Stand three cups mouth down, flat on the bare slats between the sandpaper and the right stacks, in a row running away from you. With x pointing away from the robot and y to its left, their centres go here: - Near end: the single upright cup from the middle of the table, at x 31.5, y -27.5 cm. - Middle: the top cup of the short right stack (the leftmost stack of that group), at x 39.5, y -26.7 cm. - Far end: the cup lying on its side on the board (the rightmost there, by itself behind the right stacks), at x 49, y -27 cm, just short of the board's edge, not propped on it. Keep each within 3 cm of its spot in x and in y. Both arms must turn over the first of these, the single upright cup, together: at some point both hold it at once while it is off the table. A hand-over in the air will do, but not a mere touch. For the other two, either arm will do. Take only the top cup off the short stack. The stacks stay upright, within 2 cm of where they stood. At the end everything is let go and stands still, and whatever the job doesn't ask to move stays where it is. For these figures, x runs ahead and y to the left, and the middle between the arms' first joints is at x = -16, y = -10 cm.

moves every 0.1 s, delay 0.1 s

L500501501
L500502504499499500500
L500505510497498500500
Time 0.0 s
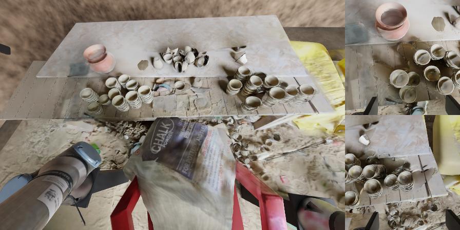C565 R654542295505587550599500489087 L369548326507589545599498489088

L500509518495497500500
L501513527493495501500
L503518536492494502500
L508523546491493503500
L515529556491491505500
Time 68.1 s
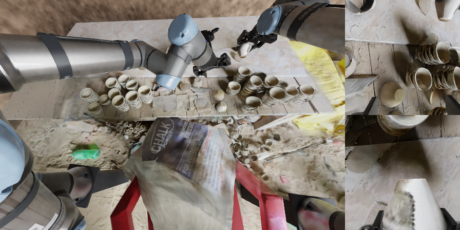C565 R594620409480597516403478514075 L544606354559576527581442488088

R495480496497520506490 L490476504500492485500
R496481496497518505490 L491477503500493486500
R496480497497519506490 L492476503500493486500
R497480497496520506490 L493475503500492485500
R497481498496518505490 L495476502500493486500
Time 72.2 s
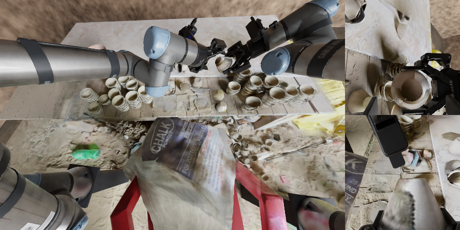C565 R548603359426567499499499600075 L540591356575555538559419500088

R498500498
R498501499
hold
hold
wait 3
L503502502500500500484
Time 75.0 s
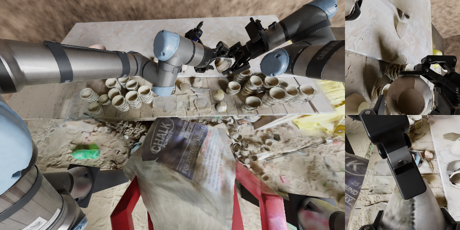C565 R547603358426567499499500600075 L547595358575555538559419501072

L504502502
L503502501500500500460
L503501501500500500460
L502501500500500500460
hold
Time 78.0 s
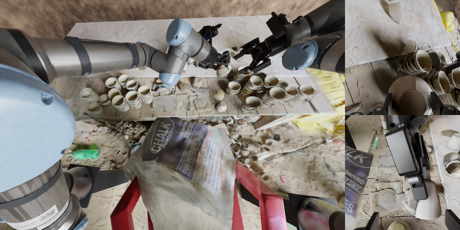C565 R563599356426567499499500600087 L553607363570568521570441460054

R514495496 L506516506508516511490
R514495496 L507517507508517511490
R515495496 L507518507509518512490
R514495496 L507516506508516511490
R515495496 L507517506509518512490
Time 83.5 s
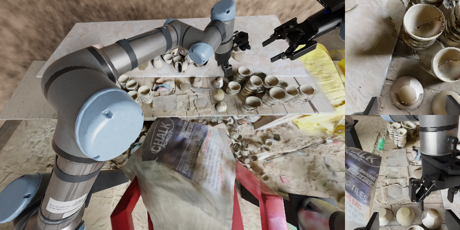C565 R581581351426567499499500600087 L562624371534593510524501403088

L499490501
L499491501
L499491501
L499491501
L499491501
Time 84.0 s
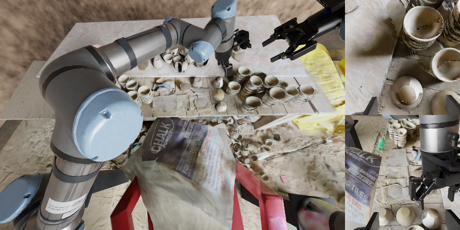C565 R581581351426567499499500600087 L562623371534593510524501403088

L499491501
L499491501
L498491501
L498491501
L498491501
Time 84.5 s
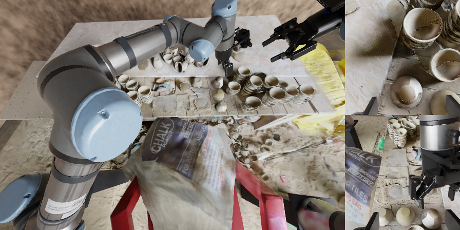C565 R581581351426567499499500600087 L562621371535593510524501403088

L499492501
L499494501
L499495501
L499495502
L499495501
L499495501
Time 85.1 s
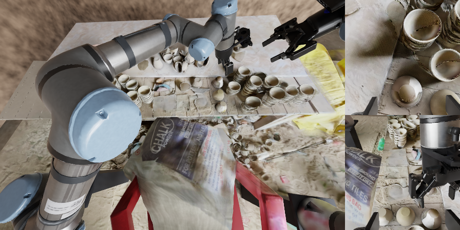C565 R581581351426567499499500600087 L561620371535593510524501403088

L500496501
L500498501
hold
hold
hold
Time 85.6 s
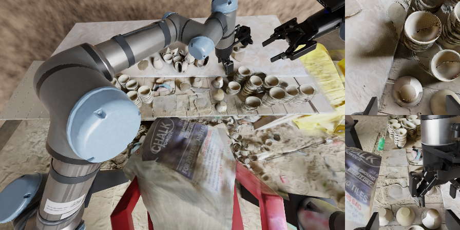C565 R581581351426567499499500600087 L561619372535593510524502403088

hold
hold
hold
hold
hold
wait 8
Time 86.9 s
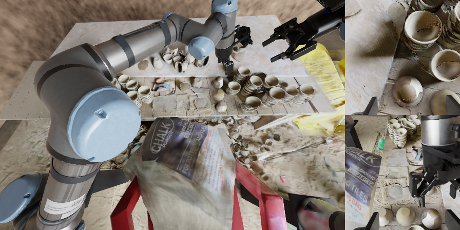C565 R581581351426567499499500600087 L561619372535593510524501403088

hold
hold
hold
hold
hold
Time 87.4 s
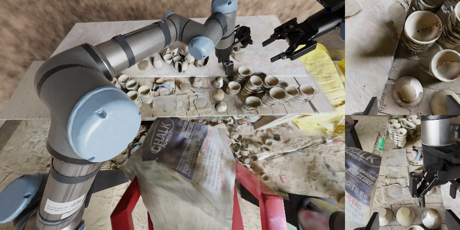C565 R581581351426567499499500600087 L561619372535593510524501403088

done
